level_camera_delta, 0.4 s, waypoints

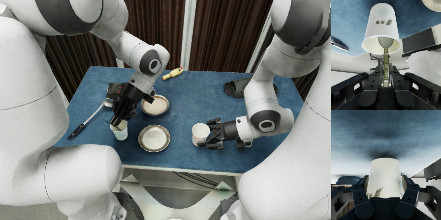R 145 699 438, -85 51 11, -14 -2 -99, 59. L -194 623 461, -56 57 -60, 72 -1 -69, 9. Camera 746, 0 77 64, 100 0 0

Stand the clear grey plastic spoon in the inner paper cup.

R498510502502502501499 L498516504501504501491
